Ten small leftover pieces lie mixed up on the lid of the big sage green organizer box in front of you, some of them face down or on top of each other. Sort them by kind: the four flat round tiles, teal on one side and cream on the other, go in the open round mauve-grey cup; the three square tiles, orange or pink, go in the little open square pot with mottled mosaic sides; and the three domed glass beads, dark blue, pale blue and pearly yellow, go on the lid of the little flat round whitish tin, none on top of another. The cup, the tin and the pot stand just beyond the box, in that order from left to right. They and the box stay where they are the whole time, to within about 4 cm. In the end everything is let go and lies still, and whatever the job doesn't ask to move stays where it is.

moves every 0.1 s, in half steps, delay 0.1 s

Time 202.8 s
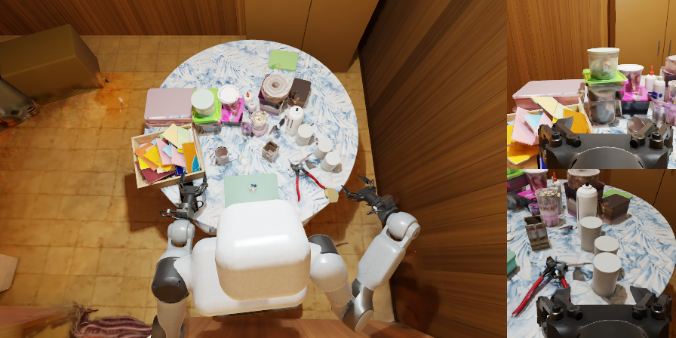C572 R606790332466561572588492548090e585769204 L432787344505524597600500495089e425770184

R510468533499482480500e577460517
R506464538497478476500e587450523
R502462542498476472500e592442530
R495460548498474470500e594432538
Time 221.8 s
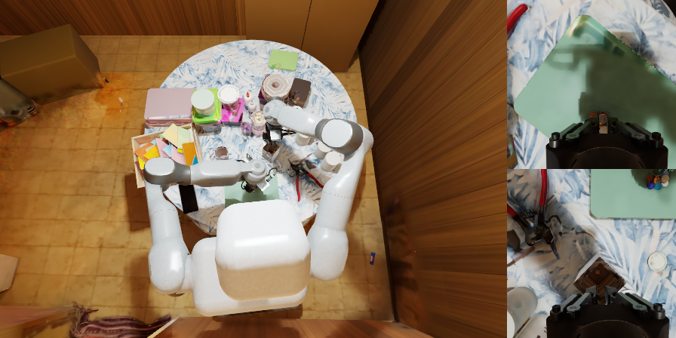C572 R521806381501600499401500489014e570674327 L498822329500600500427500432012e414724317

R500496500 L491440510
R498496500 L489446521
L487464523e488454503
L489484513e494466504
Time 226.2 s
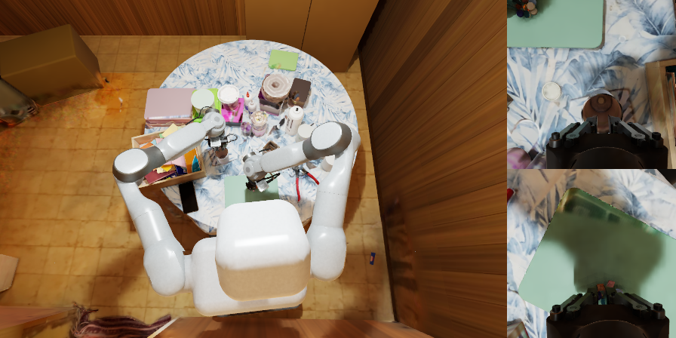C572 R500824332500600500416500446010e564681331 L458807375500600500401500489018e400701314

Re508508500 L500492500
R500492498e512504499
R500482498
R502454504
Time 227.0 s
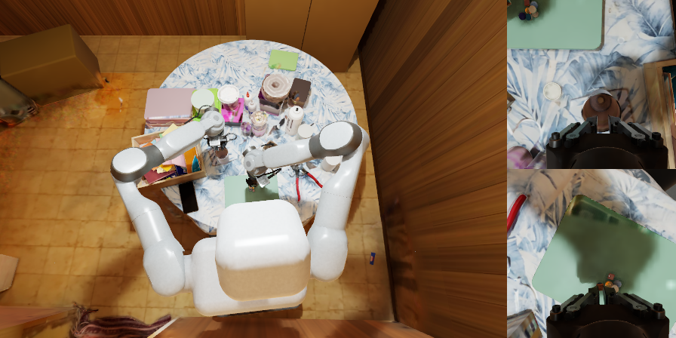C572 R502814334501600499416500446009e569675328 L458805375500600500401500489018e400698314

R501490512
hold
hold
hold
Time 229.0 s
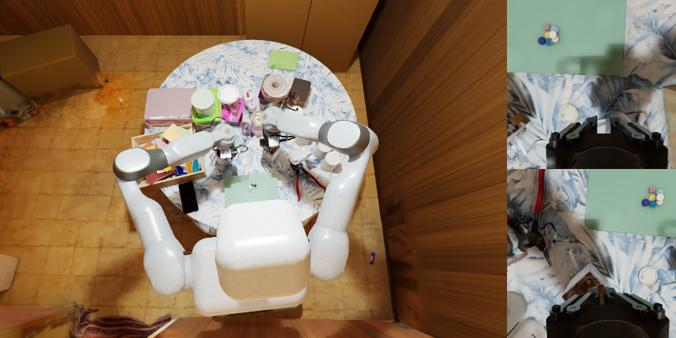C572 R518806376499600500401499485009e573675327 L470809361500600501401500488018e402699315

R513576523 L567520414
R504588498 L567520416
R504582494 L567520416
R502562494 L563520420e527538512
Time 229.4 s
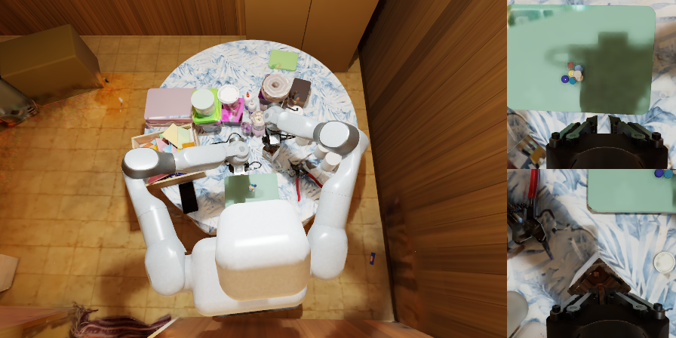C572 R520818382499600500401499489009e570683330 L484813345500600501401500488018e407702317

R502548496 L561520423e529544510
R500528498500500498506 L541526448
R502516498500500498506 L522528475
R502506500 L504518494
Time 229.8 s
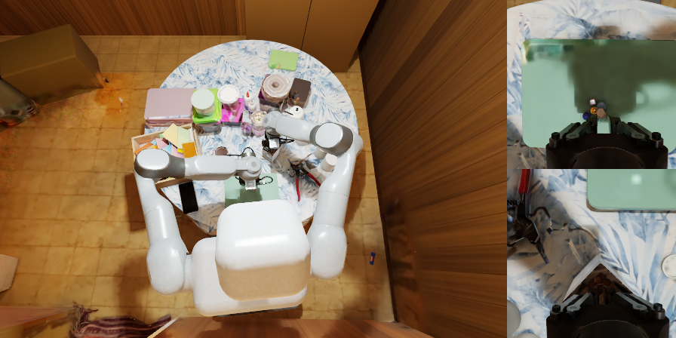C572 R520826381500600500401500489011e568688331 L494817332500600500401500490018e413708319

R502504500 L500508498
R502504498
R502506498
R502504498
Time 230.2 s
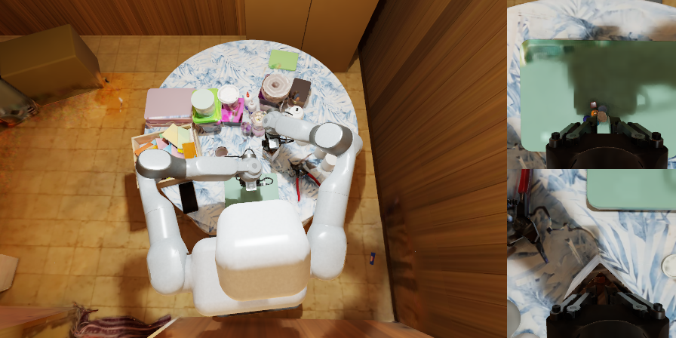C572 R520826381500600500401500489014e568688332 L494819332500600500401500489018e413710319

hold
hold
hold
R500486500 L502506500
R500472500 L502512500
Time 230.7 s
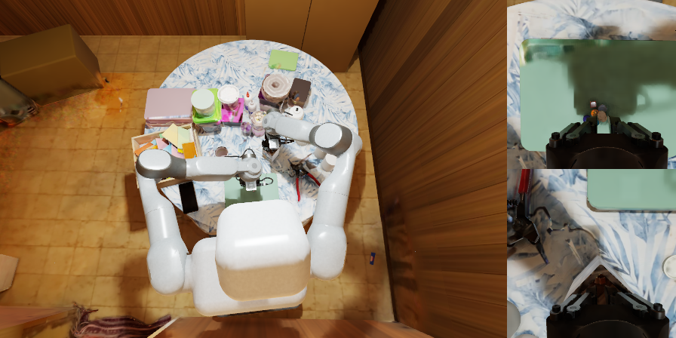C572 R520826381501600499401500489014e568688331 L494819332500600500401500489018e414710319

R498446504 L500516500
R500428504 L498514500
R498420506 L500510500e494520496
R498420506 L500508500e492520496
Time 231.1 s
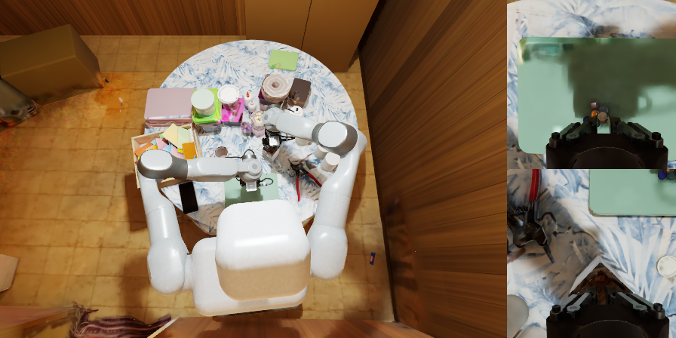C572 R520815380501600499401501489014e570681329 L494822332500600501401500490018e414712319

R498438506 L500504498498500498490
R498454506 L498502502500500500490
R498476502 L500500502500500500494
R498488502
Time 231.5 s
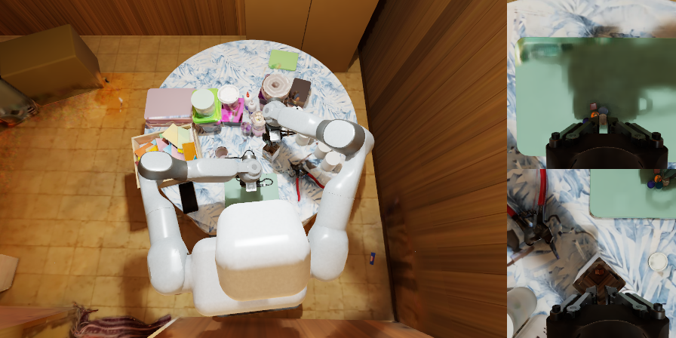C572 R520806381501600500401501489014e571676327 L494823332500600500401500490012e413714319

R498496500 L500492500
R498496500 L500482500
L496458506500500500505
Re492490500 L491440512
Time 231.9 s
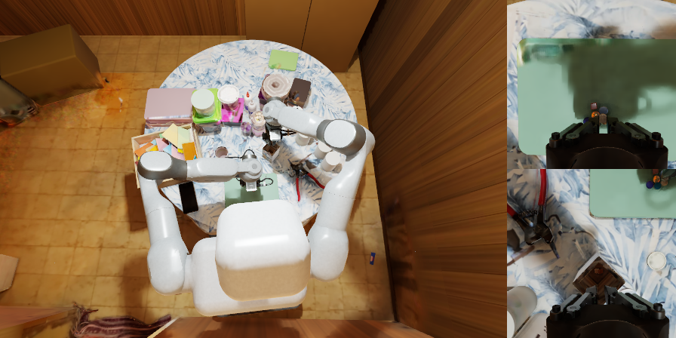C572 R520805381501600500401501489014e571675327 L494820332500600500401500490012e413713319

Re492490500 L487448521
L485466521
L487484513
L496494506
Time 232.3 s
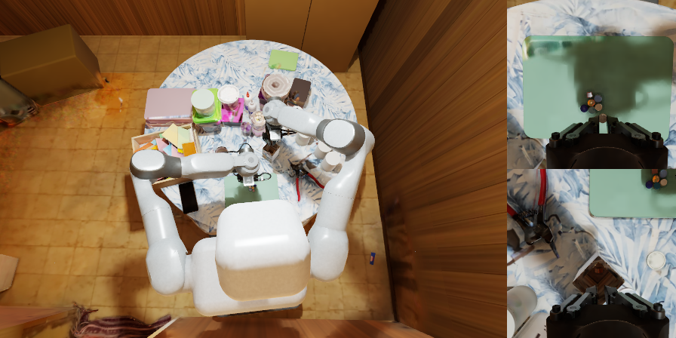C572 R520805381500600500401500489014e571674327 L492812335500600500401500490012e410708318

hold
hold
hold
hold
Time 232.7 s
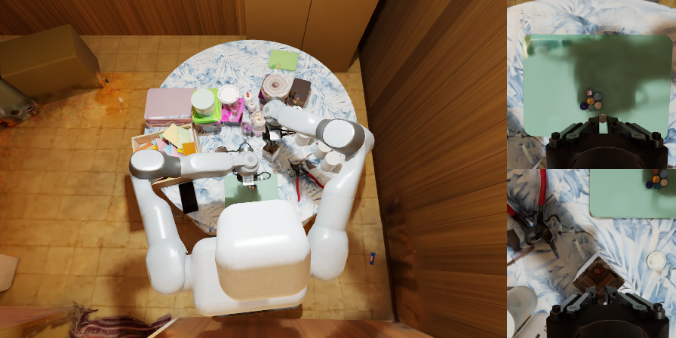C572 R520805381501600500401501489014e570674327 L491812336500600500401500490012e409707318

L485496517
L472494532
L450488563
L435486580
R493504486500510500505 L424484596
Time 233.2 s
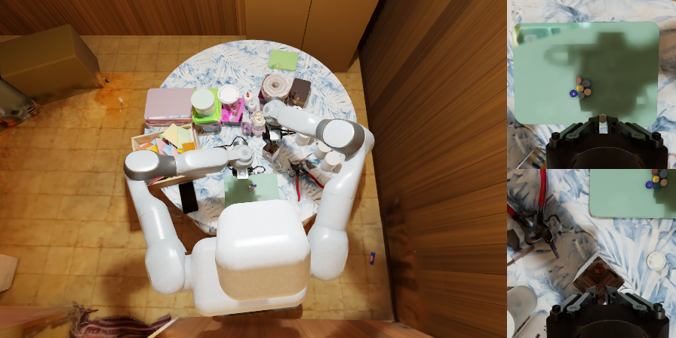C572 R520805381500600500401500489014e570674327 L484810343500600499400500491012e405706316

R488508469500522500505 L424484596
R477514441500538500500 L424484596
R468516424500552500500 L422486596
R465518408496554500500 L429496588
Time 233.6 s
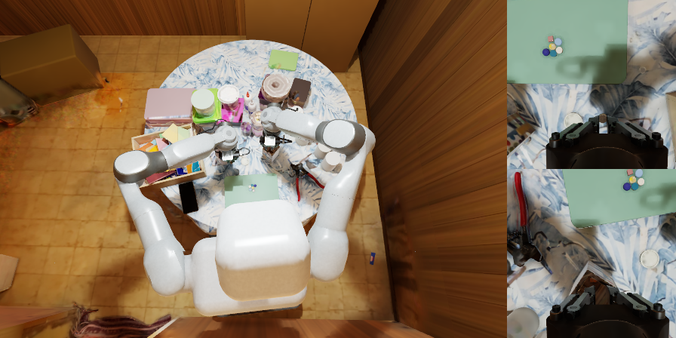C572 R516807374500600501401500513018e570672326 L470807362500600499400500491012e400703314

R461518408498556500500 L431506582
R459518407498556500500 L457542550
R460520403498556500500 L479574523
R458522405498556500500 L498586498
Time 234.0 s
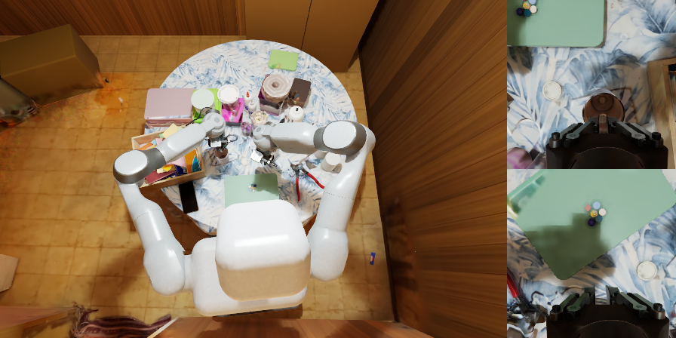C572 R509811357500600501416500554019e570672326 L459811376500600501401500490012e400705313

R458524401496556502500 L498578498
R461522416498552502500 L498560500
R470520426496548502500 L498544498
R479526449496526502500e477514511 L500524500500500500514
